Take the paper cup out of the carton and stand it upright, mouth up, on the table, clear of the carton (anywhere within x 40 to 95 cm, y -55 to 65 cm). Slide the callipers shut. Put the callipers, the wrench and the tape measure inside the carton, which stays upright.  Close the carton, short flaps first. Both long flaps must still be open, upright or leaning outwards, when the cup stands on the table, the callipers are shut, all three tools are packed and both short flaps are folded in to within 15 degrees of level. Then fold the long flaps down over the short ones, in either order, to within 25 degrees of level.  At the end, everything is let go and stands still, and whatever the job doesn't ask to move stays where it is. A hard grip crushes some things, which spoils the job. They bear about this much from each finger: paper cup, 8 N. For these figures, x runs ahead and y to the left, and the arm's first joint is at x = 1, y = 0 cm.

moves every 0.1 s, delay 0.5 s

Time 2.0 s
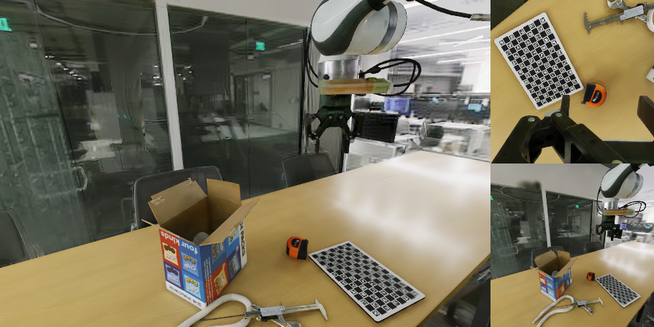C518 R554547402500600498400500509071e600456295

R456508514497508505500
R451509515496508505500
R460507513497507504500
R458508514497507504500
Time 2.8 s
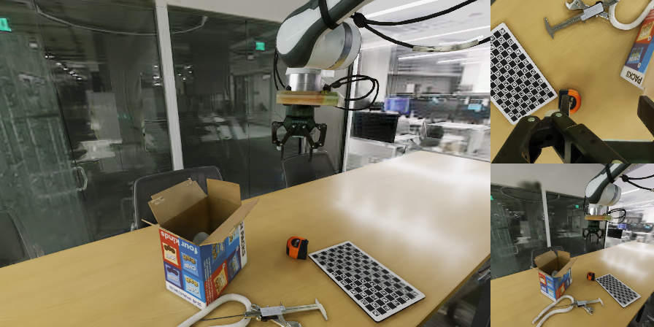C518 R532553408493600493402495522071e593461309

R455509513496508505500
R450509515496509505500
R459507513497507504500
R458508513497507504500
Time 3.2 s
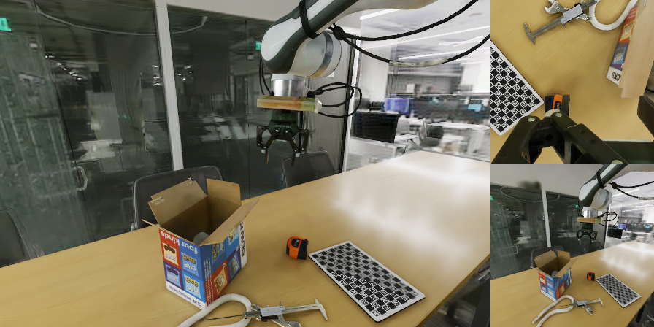C518 R520557411489599491404492528071e589465316

R455509513496507505500
R450509514496508505500
R459507512496507504500
R457508512496507504500
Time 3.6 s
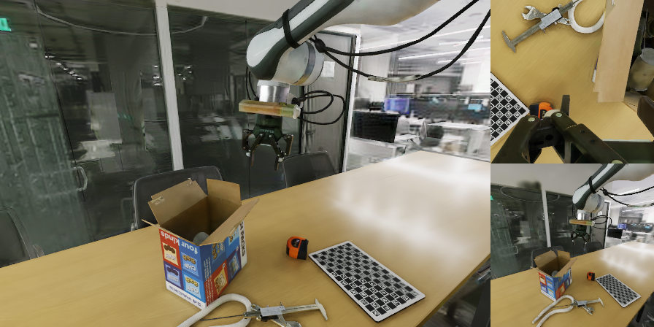C518 R509560414486598490407490534071e584469322

R455509512495508504500
R453509512495508505500
R460507510495507504500
R464507509495506503500
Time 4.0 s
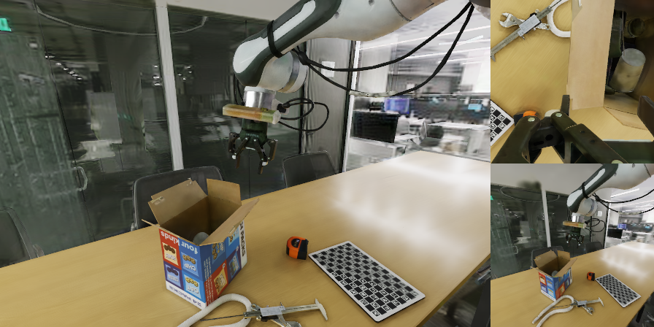C518 R498563417482598489409487540071e579475327

R469505507495505503500
R471503506496505503500
R475502505496504502500
R478501503496504502500
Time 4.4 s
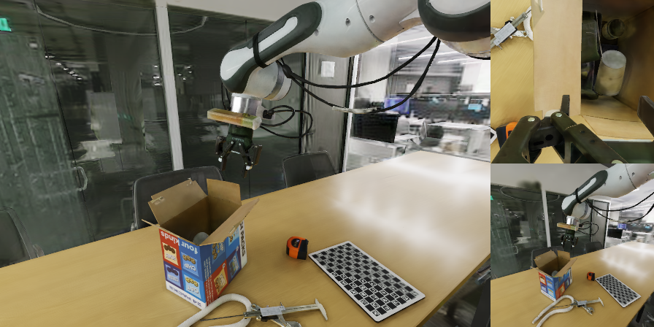C518 R487566420477597488412485546071e574482332

R481500502496503501500
R484499501496503501500
R485499500496502501500
R486499500496502501500
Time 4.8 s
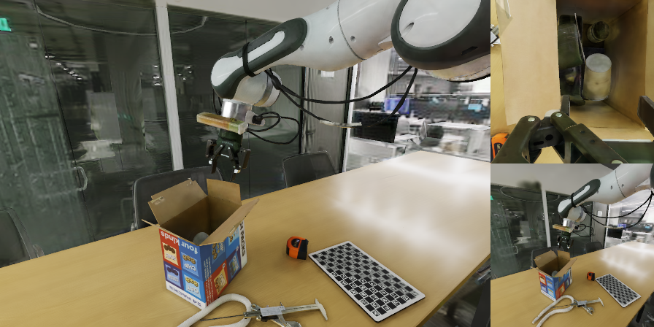C518 R479569422474596488415483550071e570489336

R486500500497502502500
R489499499497502501500
R492499498497502501500
R494498497497502501500
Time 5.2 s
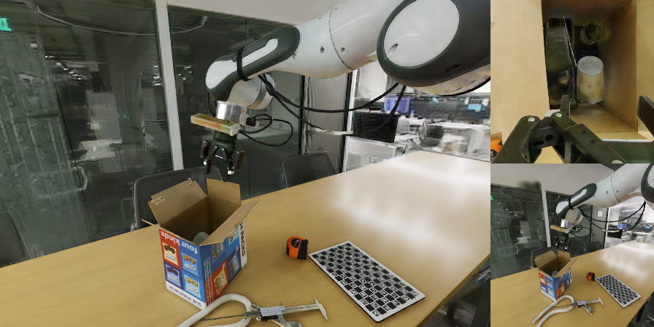C518 R475570424473596487416483552071e568493338

R496497497497501501500
R496497496497501500500
R497497496497501500500
R497498497
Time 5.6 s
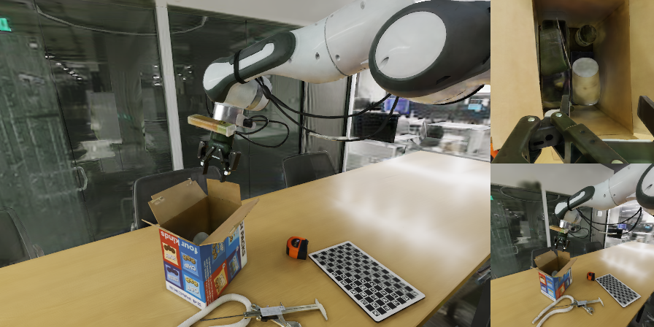C518 R473570424472595487417483553071e566496339

R498499498
hold
hold
hold
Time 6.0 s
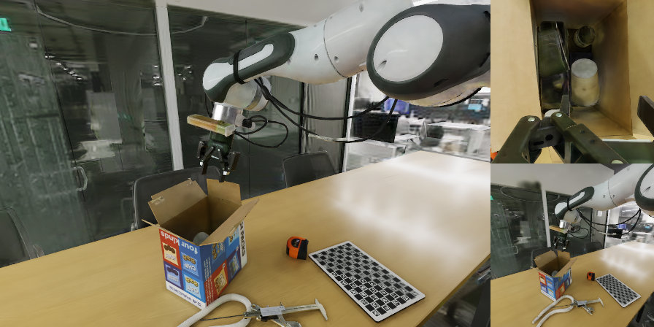C518 R472570424472595486417483553071e566497339

hold
hold
hold
R502513507
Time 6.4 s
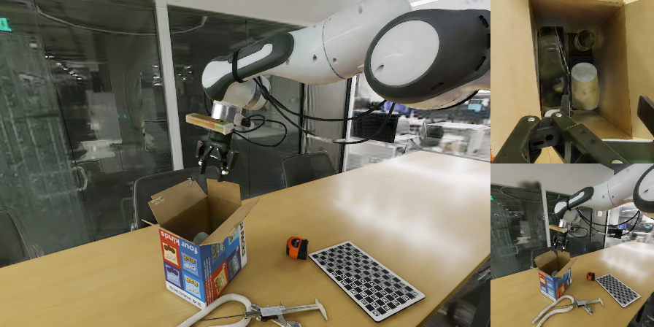C518 R472570423472595485417484554071e566498340

R503526514
R504538521
R502535520
R503534526503499503500
R505531531505498505500
R507529535506498506500
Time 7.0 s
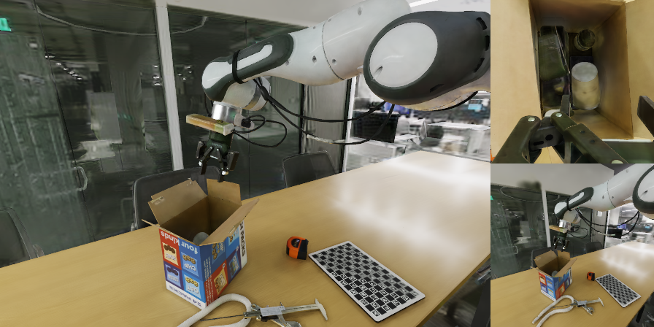C518 R472571424472595485418485554071e565500340

R512522541507498507500
R515517546509498508500
R513510541509498508500
R510507534508498507500
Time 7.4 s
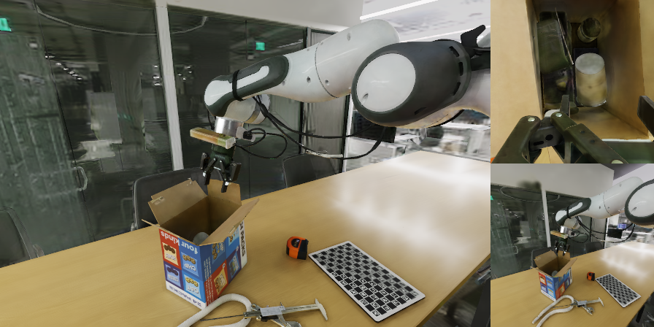C518 R474583429473595485418485555071e564507343

R505505527507498506500
R492502505503498503500
R482501486499497501500
R474499471497497499500
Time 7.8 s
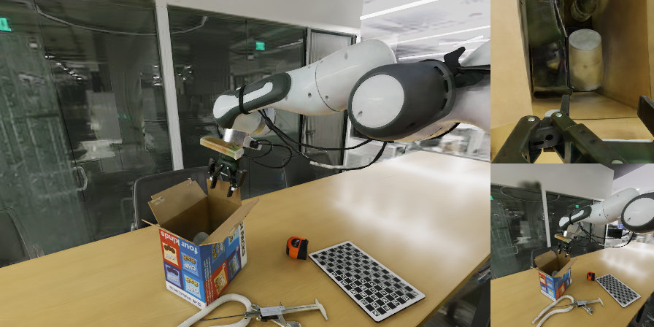C518 R478589440469594491419478554071e566511346

R477499472497498498500
R478503469496499497500
R481507468495499496500
R483510467495500495500
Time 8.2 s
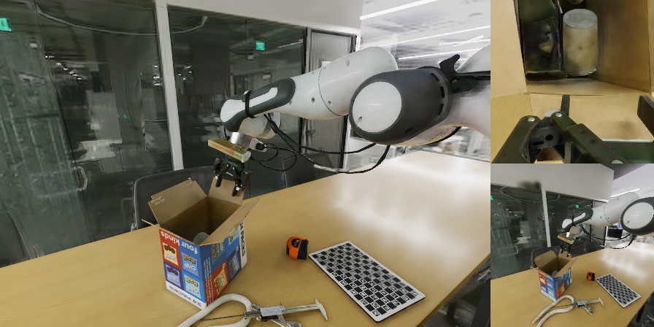C518 R479590443467594493419475553071e566513347

R487523474496500496500
R491535482497500496500
R497540490499500497500
R498545497501500500500
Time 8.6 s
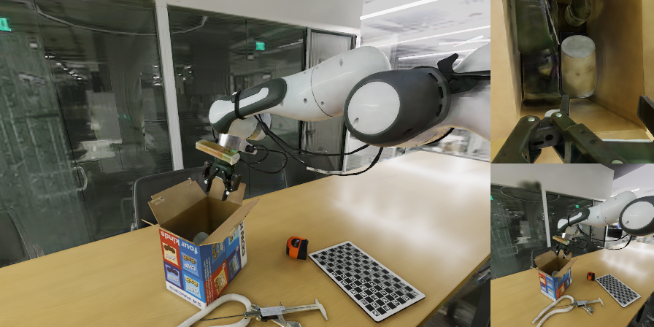C518 R471591433469594488417479552071e563513345

R497542503503500504500
R497533504504500505500
R496528502504499506500
R495522500504499508500
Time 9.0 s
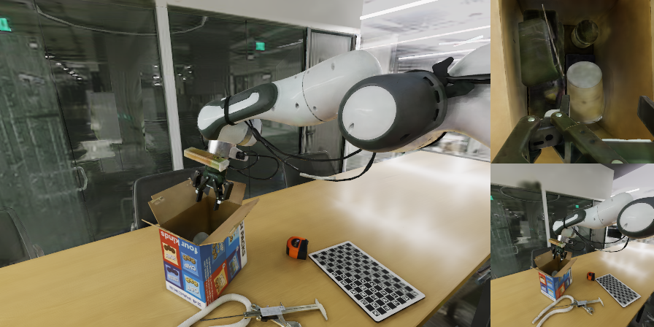C518 R466598425472594482416485553071e560516344

R495518499504498508500
R497514498503498507500
R499511498503498506500
R499509498502498506500
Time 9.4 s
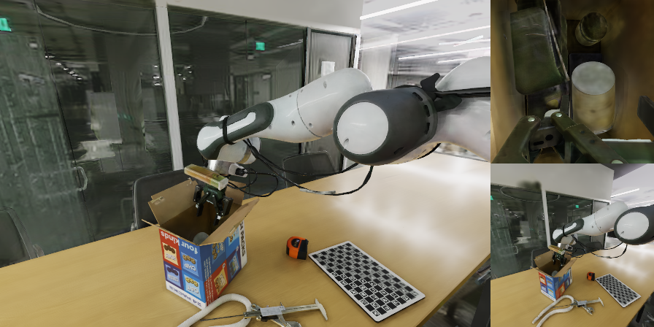C518 R465610426470594485418483554071e559520344

R498508498502498506500
R498508498502498505500
R498509498502498505500
R498509498503498505500
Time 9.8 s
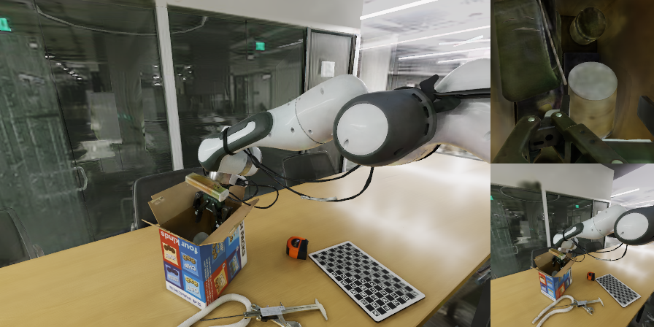C518 R463616426466593488419477553071e559520345

R498507498502498505500
R499504498502498504500
R500501499501498504500
R500499499501498503500
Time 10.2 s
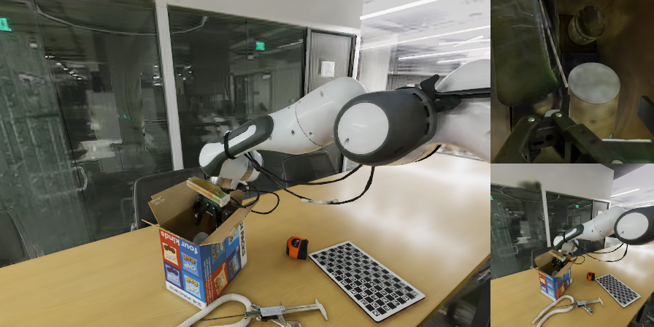C518 R463618426464592488419475553071e559520345

R501499499501499503500
R500499499502499503500
R501499499501499502500
R502498498
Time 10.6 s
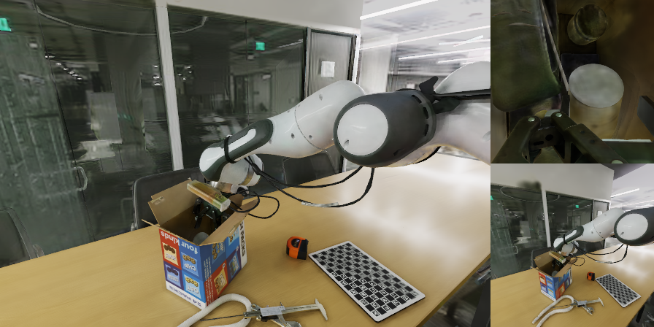C518 R462621425462592489419473553071e560521345

R503497498
R502496498
R502496498
R501497498
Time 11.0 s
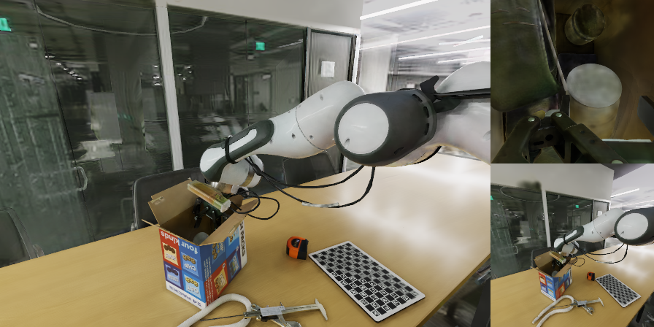C518 R462621426460591490420471552071e560521346

hold
hold
hold
R500502501
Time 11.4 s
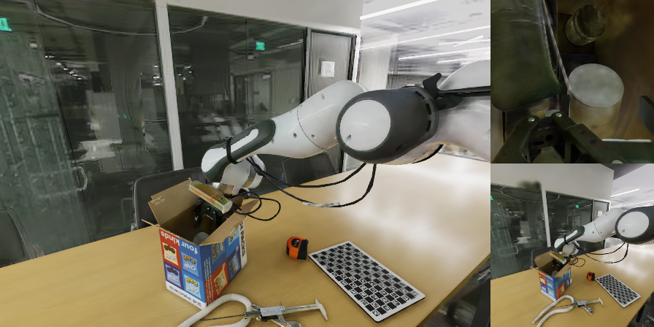C518 R462621425460591490420471552071e561520346

R500501502
R500501502
R500501502
R498507500
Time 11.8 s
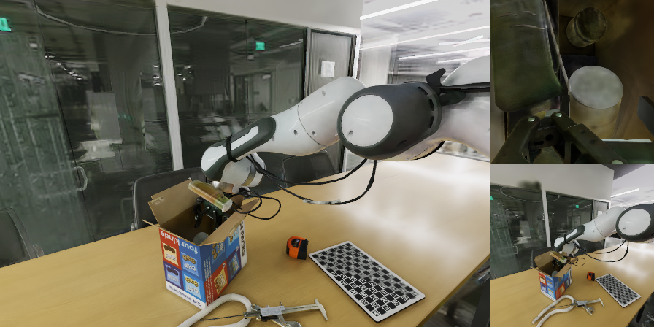C518 R463620425460591489419471551071e561519346

R495513498501500500500
R493519496
R491524495502500500500
R489527494
R489527494503500500500
R491520496
R493514498
R495510499
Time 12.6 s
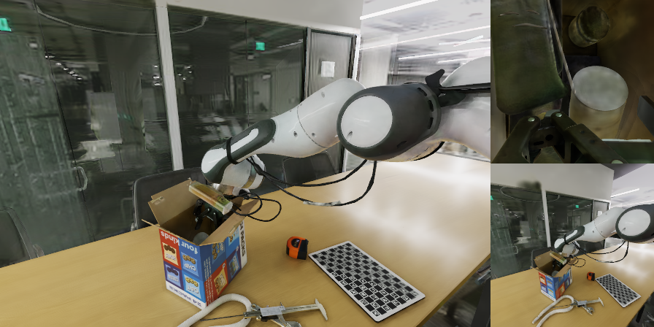C518 R462623424460591490420471552071e560520346

R496510499
R496510499501499499490
R496510499501499499490
R497509499501500499492
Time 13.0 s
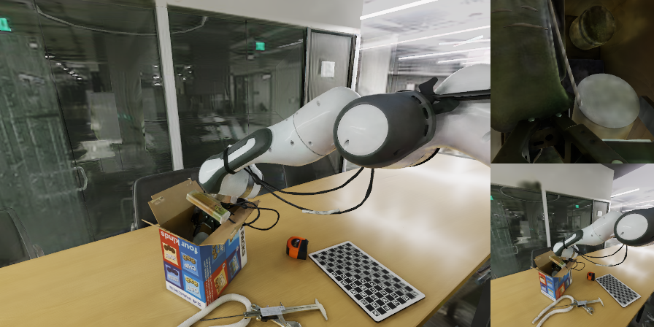C518 R461627423460591491420469552071e559522345

R497506502
R499502503
R500500504
R501498503
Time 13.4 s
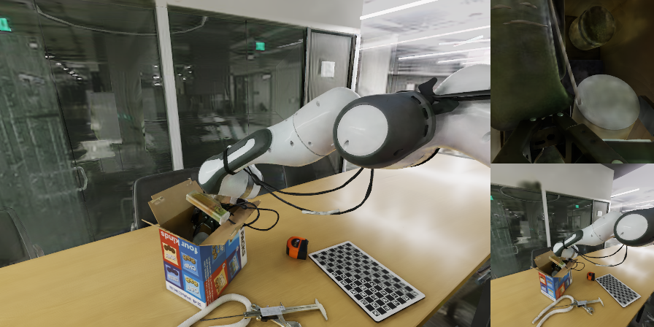C518 R460628422460591491420470551060e559522345

R501498503
R501498501
R501498500
R502501502
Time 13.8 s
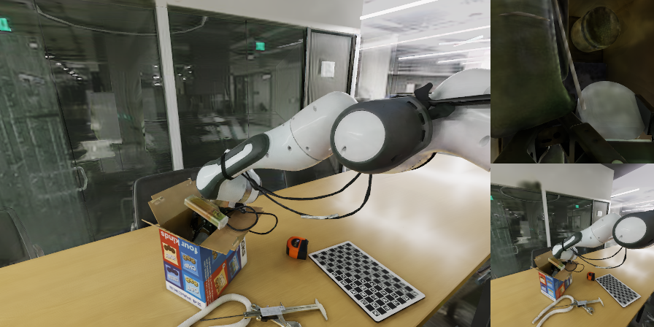C518 R459630422460591492419469551061e558524345

R502504505
R503507507
R504509509
R504511510
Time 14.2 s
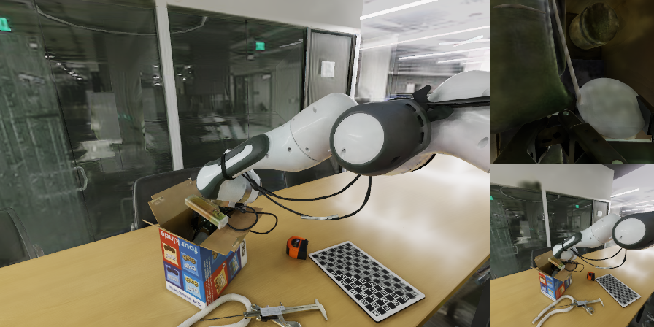C518 R459630423460591493420469551061e558525345

R504512511
R504512508
R504512507
R504506506
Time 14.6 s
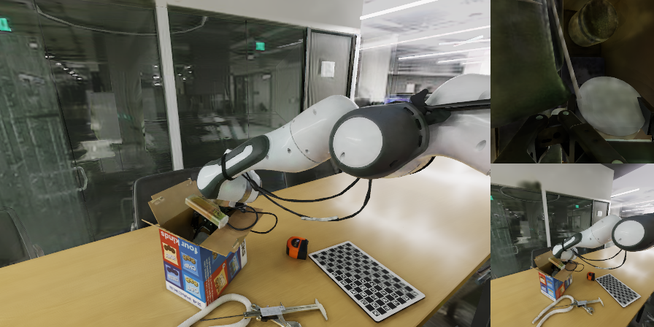C518 R460631424460591493420469551061e558526345

R505501505
R505496504
R505490503
R506485502
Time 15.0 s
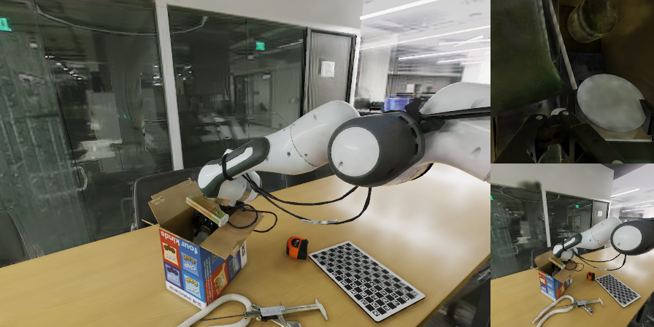C518 R460631425461592491420470552061e558529345

R506480501
R506481501
R506483500
R506486499
R505488498
R505489497
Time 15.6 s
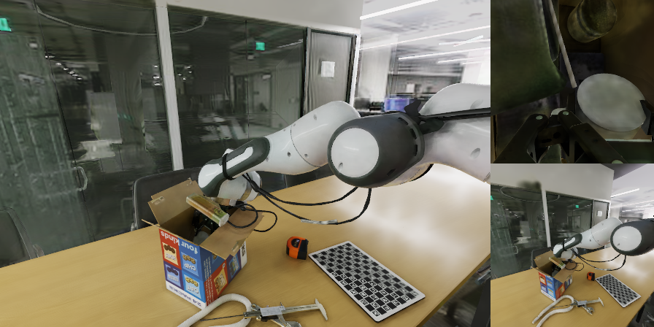C518 R460630426461591491420470552061e558529345

R505490497
R505491497
R504496496
R503502494
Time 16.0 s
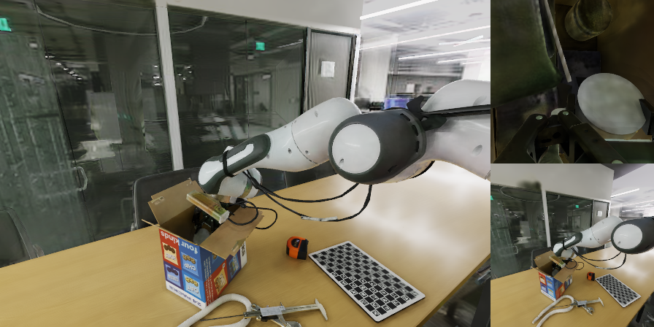C518 R460629427460591492420470552061e558527345

R502507494
R501510494
R501509496
R500505498
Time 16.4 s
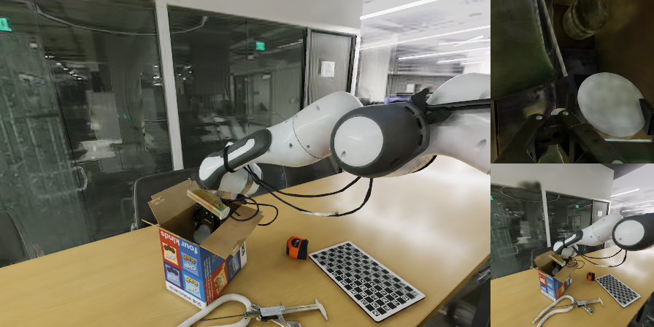C518 R461624427460591493420469552061e559525345

R499502501
R499501502
R499501502
R498501502
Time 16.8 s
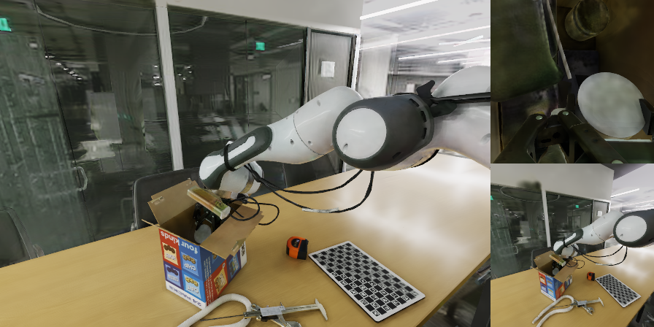C518 R462625426461592492420470551061e559523345

R498501501
R498501501
R498501501
R498501502
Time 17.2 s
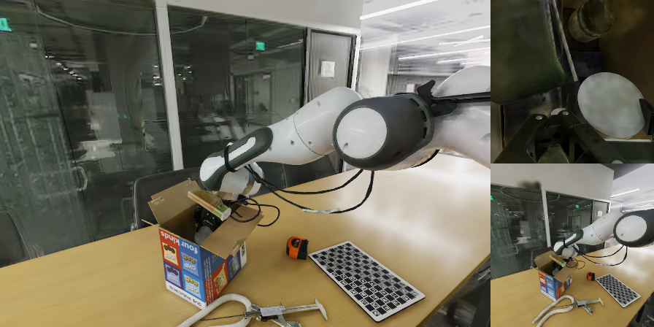C518 R462626425461592492420470551061e559523345

R498501502
R498501502
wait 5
R501499498
R501499498
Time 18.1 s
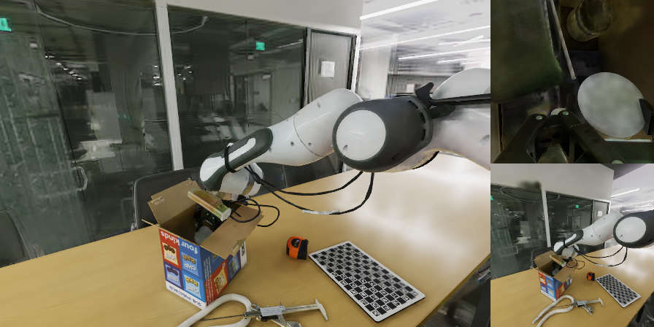C518 R461626426460591492420469551061e559524346

R502485497
R504471496
R506454495
R509440493
R511427491
R513420489
R516417488499504495500
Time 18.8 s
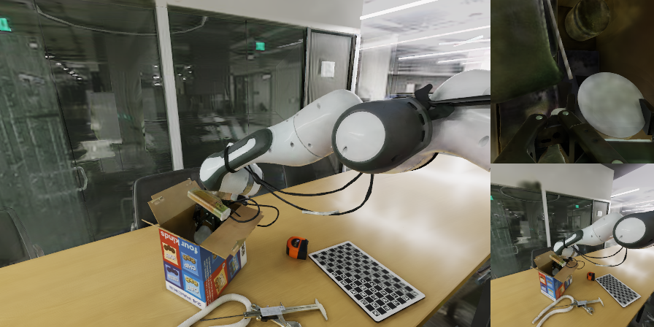C518 R461625426460591493420469551061e559522345

R519417487498507492500
R524422490499512486500
R526427493500515481500
R532439495501518478500
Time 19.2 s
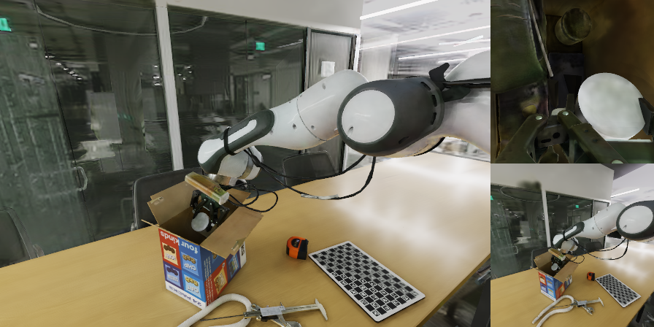C518 R460607427459591493419468549061e561514344

R535448498501519478500
R542468498502519480500
R548483499502518481500
R547494498501515484500
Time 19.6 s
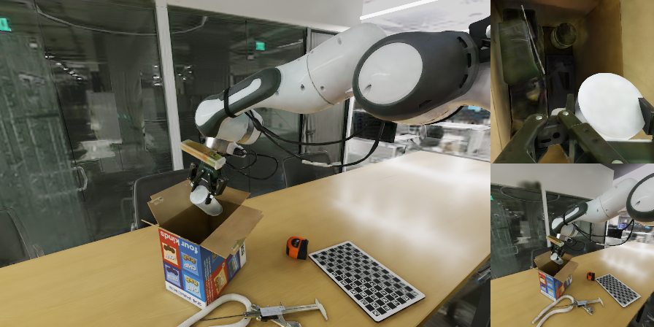C518 R463583426468594495420476555061e562502339

R550501495501514485500
R552504492500514486500
R556504488500514486500
R544502487500510490500
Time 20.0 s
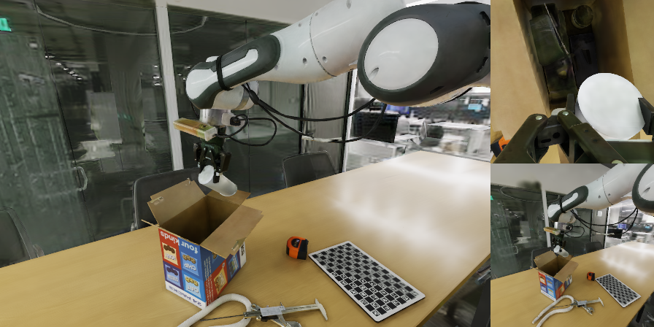C518 R473570425488599500427491567061e561496334

R545502485500510490500
R548503484500511489500
R554505483501512488500
R543503484500509491500
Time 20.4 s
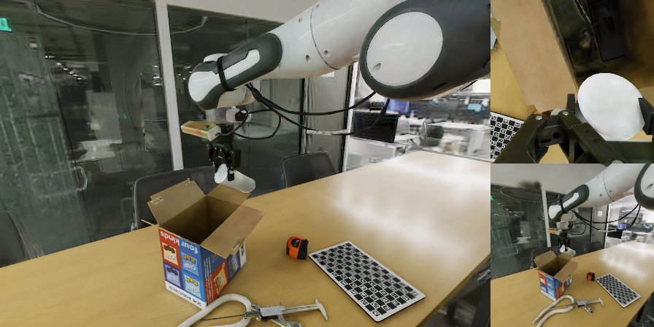C518 R486571426503600502435500576061e561493333

R544507484500509491500
R546509483500509491500
R550513483501510490500
R541511484500508492500
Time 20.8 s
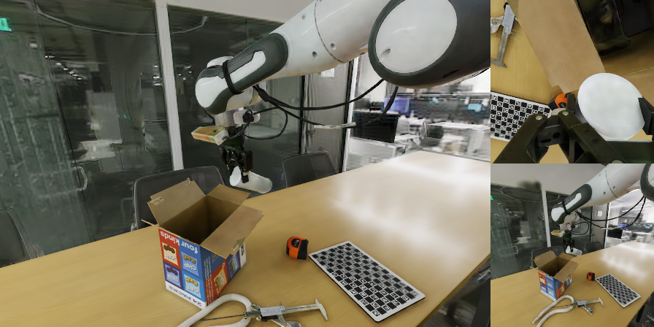C518 R498573426514599502442506582061e563489331

R540514484500507493500
R540517485501507494500
R544521485501507494500
R535517487502506496500
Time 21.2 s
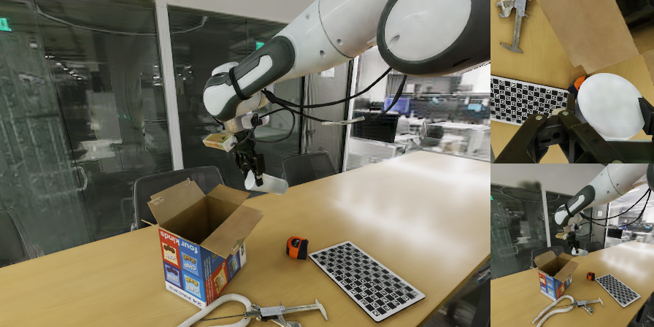C518 R510576424524597501450511586061e564486329

R533520488502505497500
R533523488502504498500
R536528487502504497500
R529522488502504498500
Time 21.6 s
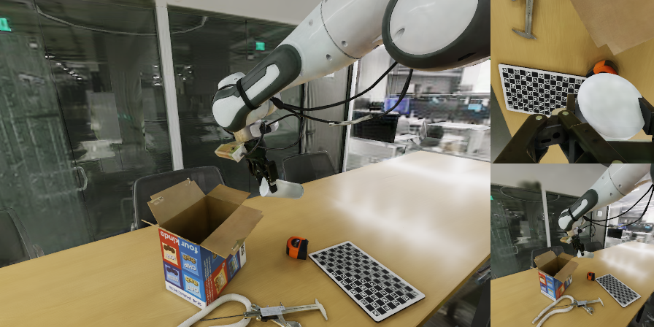C518 R521582422532595499457516589061e565485328

R530524488502504498500
R531525489502504499500
R535529489502504498500
R529523490502503499500
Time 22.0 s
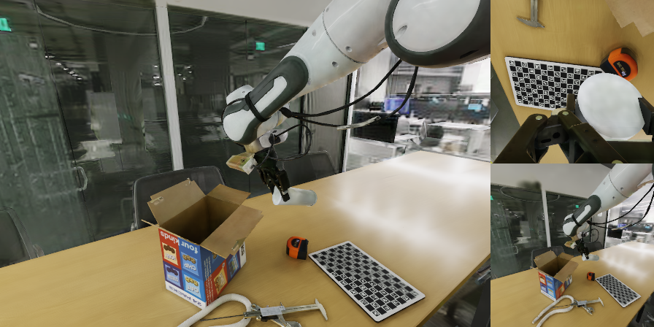C518 R530589421537593498461518590061e566484328

R529525491502504499500
R530528492502504499500
R534532492502504498500
R528528493502503499500
